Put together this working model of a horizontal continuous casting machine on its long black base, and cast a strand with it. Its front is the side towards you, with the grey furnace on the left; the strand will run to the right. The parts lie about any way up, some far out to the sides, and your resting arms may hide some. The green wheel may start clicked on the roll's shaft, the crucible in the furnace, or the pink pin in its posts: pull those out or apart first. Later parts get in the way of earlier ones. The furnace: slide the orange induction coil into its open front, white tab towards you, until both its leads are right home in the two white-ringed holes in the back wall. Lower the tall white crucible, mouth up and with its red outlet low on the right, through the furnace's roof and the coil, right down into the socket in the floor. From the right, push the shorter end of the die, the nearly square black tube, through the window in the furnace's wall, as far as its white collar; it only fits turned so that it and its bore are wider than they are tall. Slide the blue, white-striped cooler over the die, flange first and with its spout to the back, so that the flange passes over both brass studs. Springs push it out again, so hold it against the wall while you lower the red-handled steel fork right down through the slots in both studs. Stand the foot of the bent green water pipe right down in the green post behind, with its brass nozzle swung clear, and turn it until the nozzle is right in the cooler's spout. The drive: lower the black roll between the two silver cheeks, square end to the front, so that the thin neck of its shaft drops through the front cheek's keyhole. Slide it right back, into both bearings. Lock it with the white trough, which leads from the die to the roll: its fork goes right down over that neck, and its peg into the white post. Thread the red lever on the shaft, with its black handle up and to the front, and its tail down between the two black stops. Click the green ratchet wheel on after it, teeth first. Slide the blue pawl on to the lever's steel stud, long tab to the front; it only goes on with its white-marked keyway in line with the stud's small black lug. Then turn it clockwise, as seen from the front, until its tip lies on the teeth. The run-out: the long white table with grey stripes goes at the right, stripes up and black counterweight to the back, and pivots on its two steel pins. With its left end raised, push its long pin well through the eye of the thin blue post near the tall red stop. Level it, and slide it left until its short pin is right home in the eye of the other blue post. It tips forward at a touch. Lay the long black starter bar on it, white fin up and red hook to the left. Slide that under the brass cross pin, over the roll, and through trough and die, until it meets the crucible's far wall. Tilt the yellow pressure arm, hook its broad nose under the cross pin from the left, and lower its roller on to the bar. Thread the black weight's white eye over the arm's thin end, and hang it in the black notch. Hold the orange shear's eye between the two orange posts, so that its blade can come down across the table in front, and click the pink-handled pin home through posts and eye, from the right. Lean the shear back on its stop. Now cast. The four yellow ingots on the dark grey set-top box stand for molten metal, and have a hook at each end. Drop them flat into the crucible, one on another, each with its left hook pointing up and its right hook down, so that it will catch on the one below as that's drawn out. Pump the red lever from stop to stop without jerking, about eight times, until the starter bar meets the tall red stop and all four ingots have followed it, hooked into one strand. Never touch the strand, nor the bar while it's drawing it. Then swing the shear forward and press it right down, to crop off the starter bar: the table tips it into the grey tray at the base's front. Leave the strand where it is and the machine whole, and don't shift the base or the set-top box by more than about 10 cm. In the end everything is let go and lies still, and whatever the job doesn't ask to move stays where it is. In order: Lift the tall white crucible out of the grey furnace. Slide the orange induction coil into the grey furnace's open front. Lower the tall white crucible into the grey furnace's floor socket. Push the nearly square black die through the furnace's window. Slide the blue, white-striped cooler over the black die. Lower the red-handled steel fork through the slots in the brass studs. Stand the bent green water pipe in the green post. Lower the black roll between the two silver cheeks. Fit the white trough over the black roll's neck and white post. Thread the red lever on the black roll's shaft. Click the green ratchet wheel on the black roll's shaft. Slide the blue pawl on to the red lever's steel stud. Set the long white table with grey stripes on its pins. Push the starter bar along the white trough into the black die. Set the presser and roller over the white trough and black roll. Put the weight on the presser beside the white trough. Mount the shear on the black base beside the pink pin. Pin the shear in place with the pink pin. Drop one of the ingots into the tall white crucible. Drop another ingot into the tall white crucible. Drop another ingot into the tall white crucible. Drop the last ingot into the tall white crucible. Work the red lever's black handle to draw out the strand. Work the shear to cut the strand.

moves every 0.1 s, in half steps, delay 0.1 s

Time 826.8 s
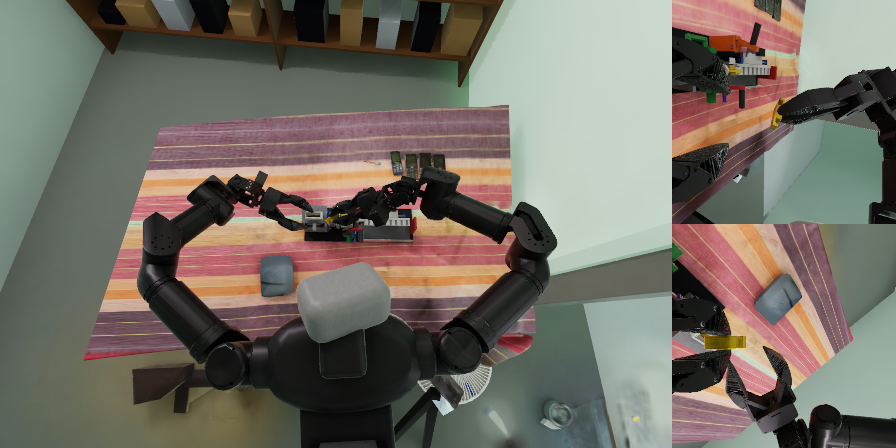C572 R490749334419558488451445567016e608690292 L475757335589533470474483405057e390690288

R490500503494508495490 L482522489502488503500
R489504506494510492490 L482522489501488502500
R490502503495510494490 L482522489501488502500
R491500502495506496490 L487518492501490502500
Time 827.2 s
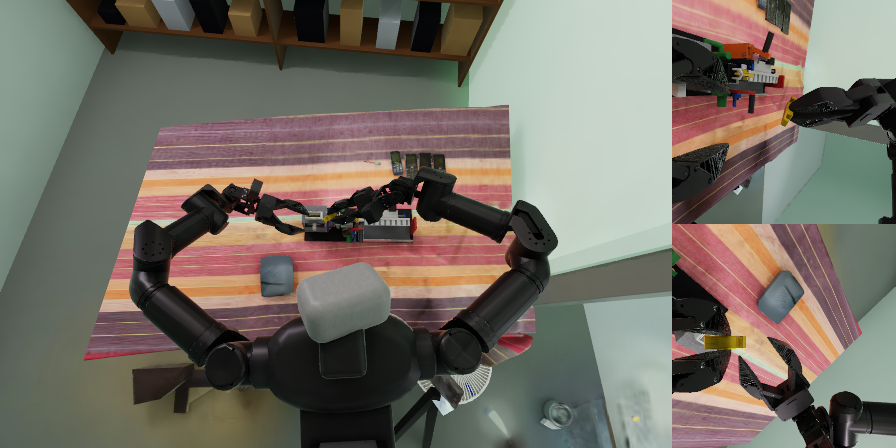C572 R488749336421561492453450573016e607689293 L471761334591535478483484403057e385690283

R492502503494506495490 L487520490500490503500
R492504506492508493490 L486522491502490503500
R491502504492508493490 L482524489501488504500
R491500504495508494490 L482524489501488502500
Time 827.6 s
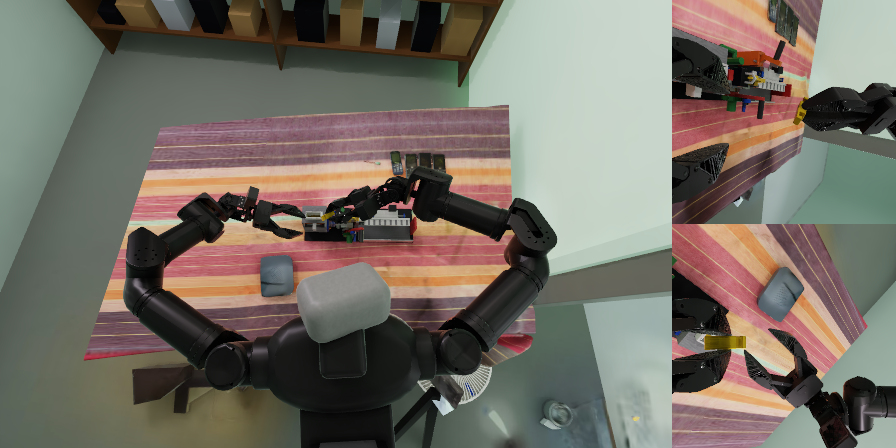C572 R486749337423564493456456578016e606688294 L468765333592537486491485402057e382691279

R489500506495508494490 L482524489501488502500
R491498504495508496490 L486520491501490502500
R489498506495508496490 L487518490500490503500
R489500508495508494490 L484522489502488503500
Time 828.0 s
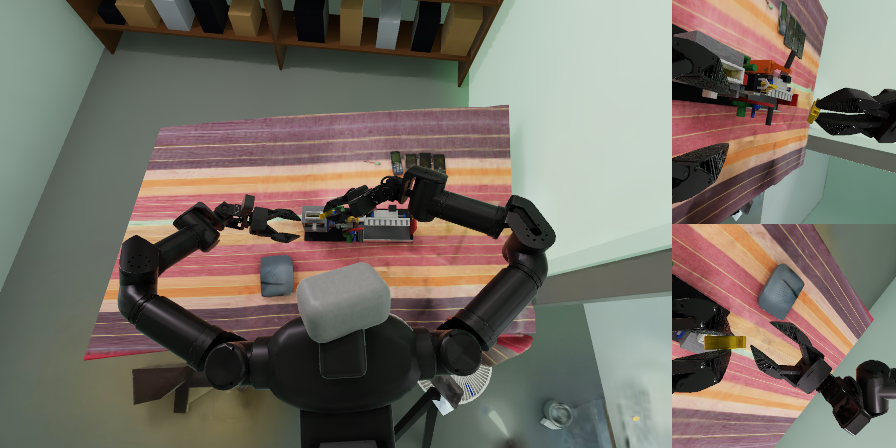C572 R485749338425566495460461583016e605686296 L465769332592539494500486401057e379691275

R486500508495508494490 L482526489502488503500
R486498508494508495490 L482524489501488502500
R486500508492510493490 L483524488500488503500
R489498508496508495490 L487520490500490503500
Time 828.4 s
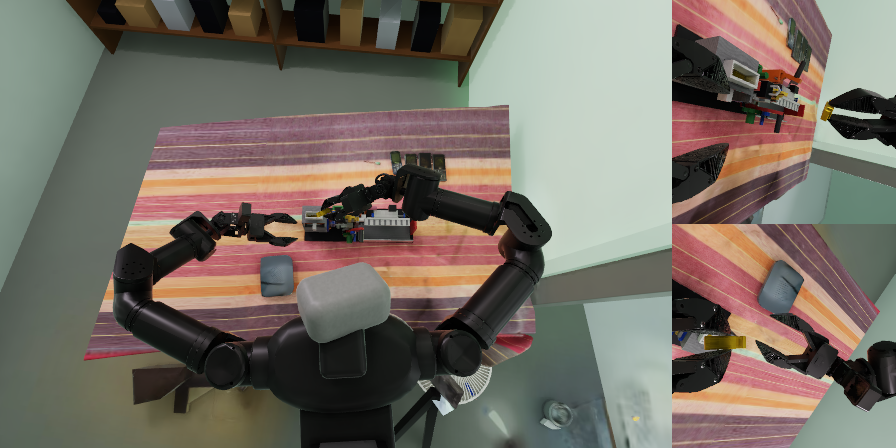C572 R483750340428569497464466587016e602685298 L461774331591541503509488401057e376692270

R489502508496506495490 L487520490500490503500
R489510508494508495490 L484522489502490503500
R486510511494510495490 L482526486502488503500
R488510511495510494490 L483524488501488502500
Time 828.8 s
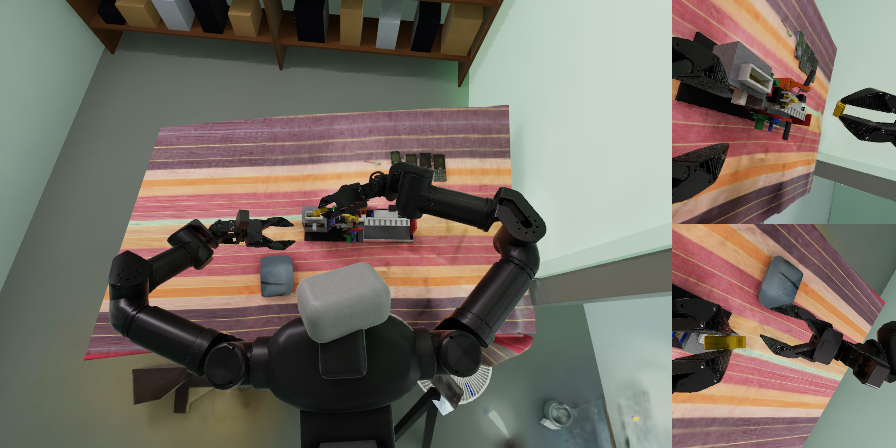C572 R480751341430572498468471590016e598684300 L458778330590543511517490402057e374692267

R487510512494510492490 L483524488500488503500
R490508510495508494490 L487520490500490503500
R490510507495506496490 L489520488501490502500
R493518508494508495490 L486522488501488502500
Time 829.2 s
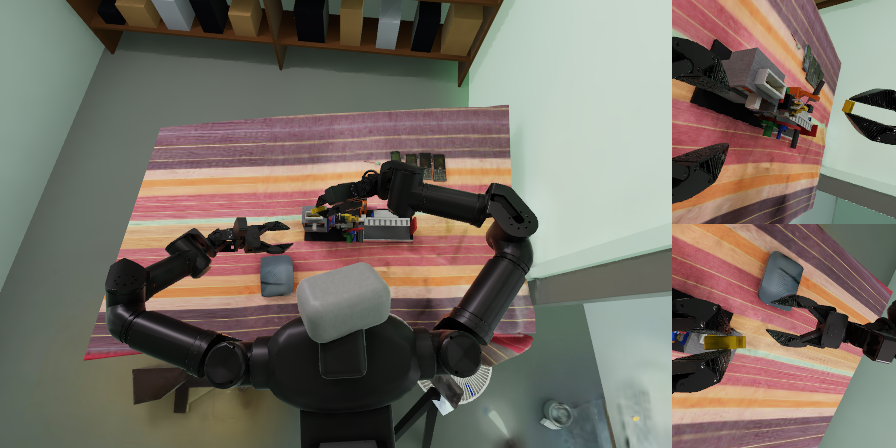C572 R478752343433575500473476593016e594683303 L455782329588544519526491404057e373693263

R493522508494510495490 L482526486500488503500
R491522504494510495490 L483524488501488502500
R492524506492510493490 L484524489501488502500
R494518505495508494490 L489520488500492503500
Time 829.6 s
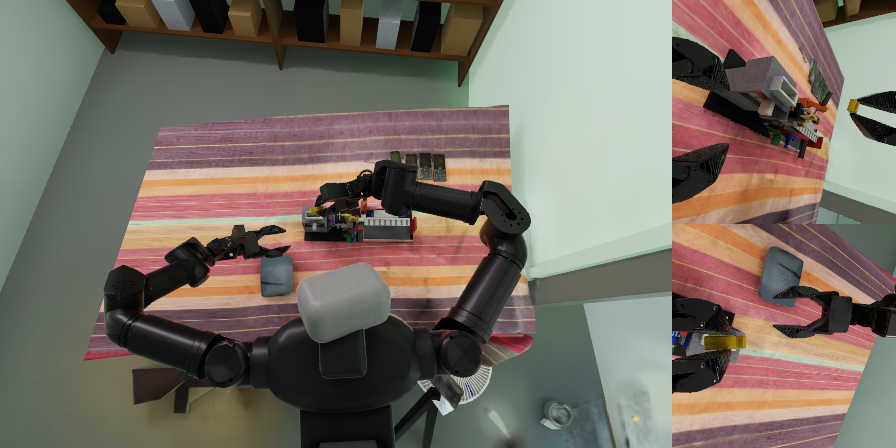C572 R477756345436577501478481596016e591683305 L452786327585545528535493406057e371694260

R494518505495508494490 L489518488501492502500
R492522503494508495490 L486520491502488503500
R492524506494510495490 L482528486501488504500
R494526505492510493490 L483526485500488503500
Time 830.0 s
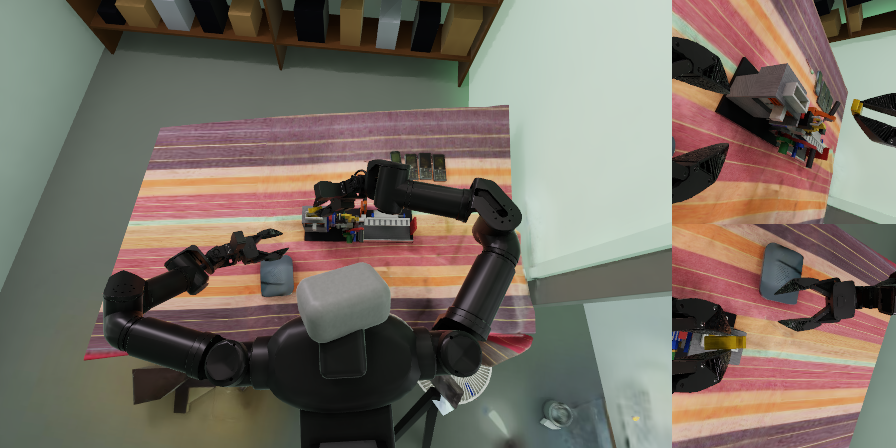C572 R475760346440580502484486598016e587684307 L449790326581546535542495409057e371695257

R492524503492510493490 L483524488501488502500
R495518504494508495490 L489520488501490502500
R495520504494508495490 L487522490501490502500
R494524505494510495490 L484522489501490502500
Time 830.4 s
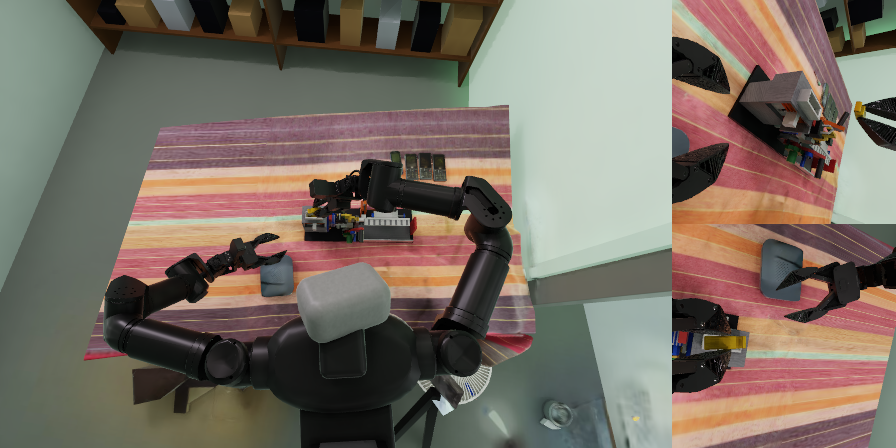C572 R474764347443582502490491599016e582685309 L446794325577547542549497413057e370696255

R492524503494508495490 L483524488500490503500
R495522504494508495490 L484522489500490503500
R495520504494508495490 L486520491501490502500
R496520501495506496490 L487518490501492502500
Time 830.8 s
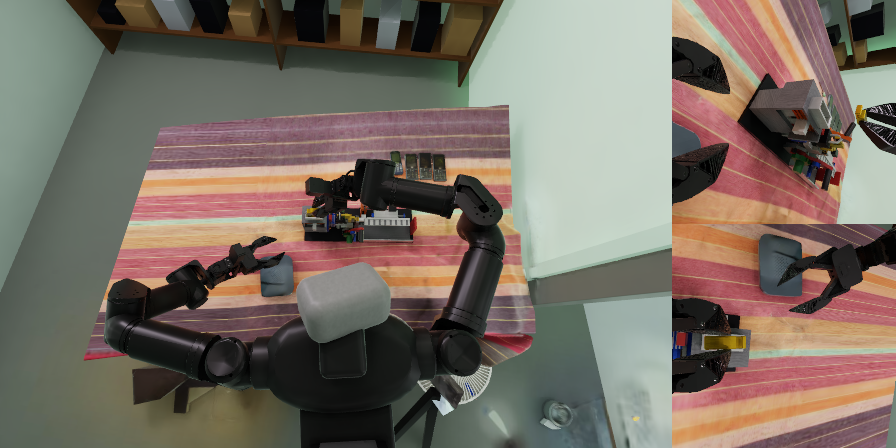C572 R473768348446584502496495600016e578686310 L442798324573548549556498417057e370698255

R497518502496506495490 L490518490500494503500
R498512501 L495510494
R497510500 L499504496
R500514500497502500490
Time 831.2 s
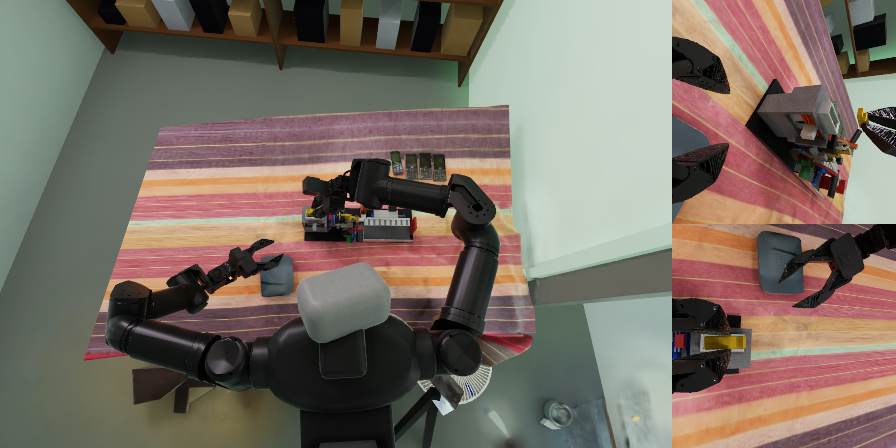C572 R473770348448585502499497600016e575687311 L441801323571548552559499419057e370699254

R500518500
R499518498
R499518498499502498490
R500516500
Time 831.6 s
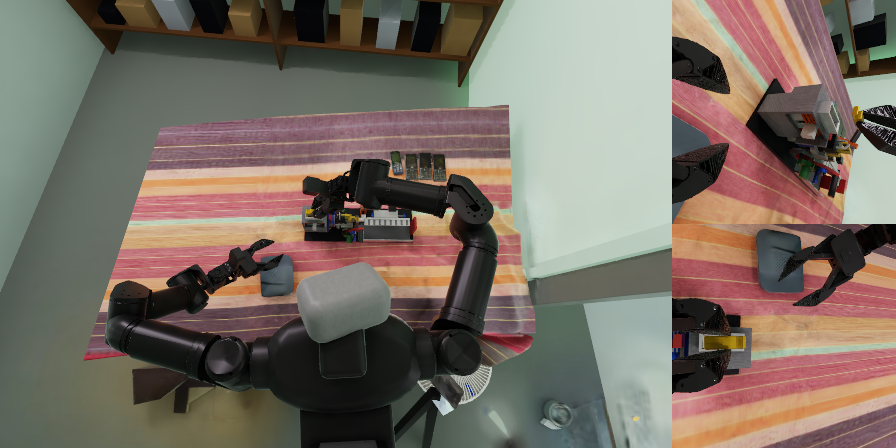C572 R472772348448585501500498600016e575688311 L441801323571548552559499419057e370699254

R502516499
R502516499498502497490
R500516497
R500514497
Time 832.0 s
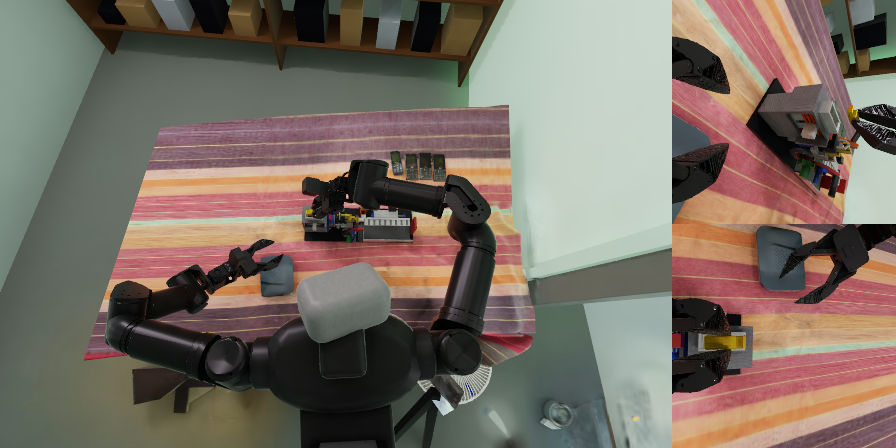C572 R472774349449586502501499600016e574689311 L441801323571548551559499419057e370699254

R502516499
R502516499499502498490
R500516497
R500516497
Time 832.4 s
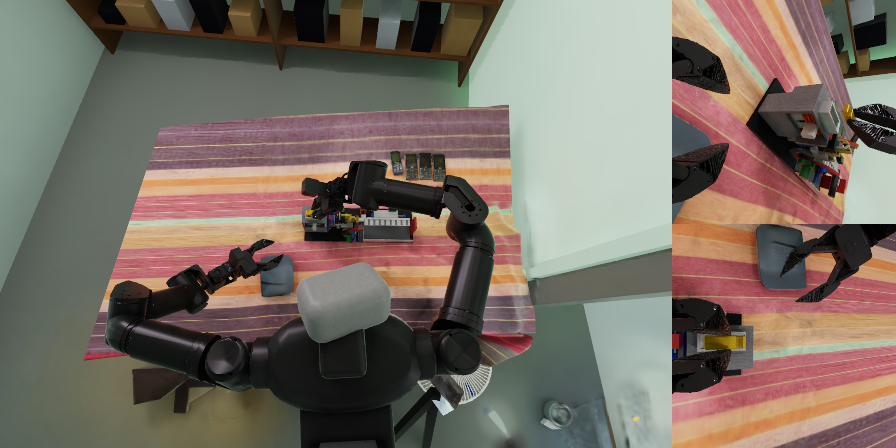C572 R472776349449586502502499600016e573690311 L441801323571548551559499419057e370699254

R502514499497502500490
R502510499
R502506499
R499504498
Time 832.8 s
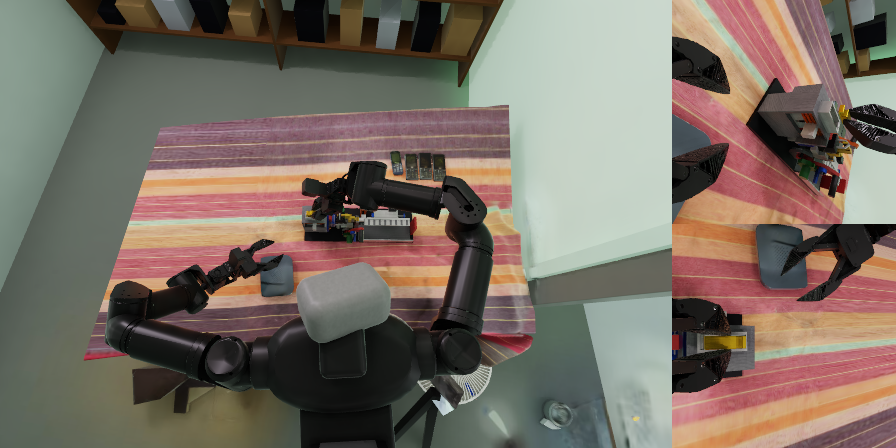C572 R472777349449586501502500600016e573691311 L441801323571548551559499419057e370699254

R499504498
R500504497
R502504499
R502504499
R500504497
R502504499
R502504499
R500504497
R502504499
R502504499
R502508499500500497490
R500512497
R500514497499500496490
R502512499
R502512499
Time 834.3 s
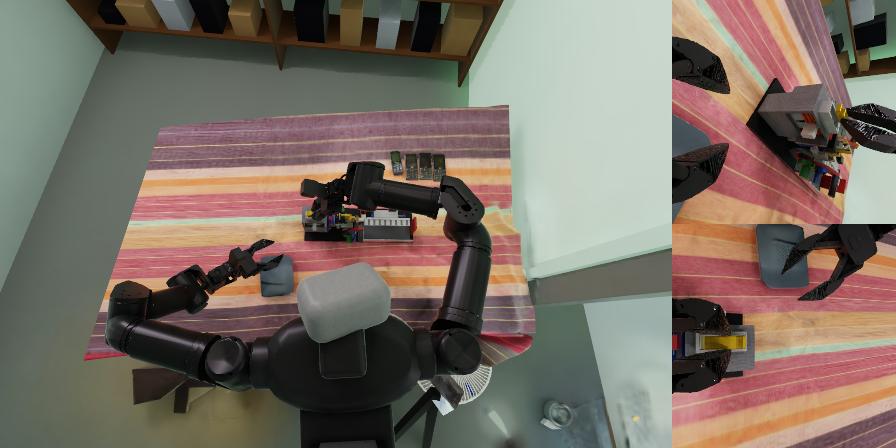C572 R472778349450587502503500600016e571691312 L441801323571548551559499419057e370699254

R502514499
R502516496
R502514496
R503510498
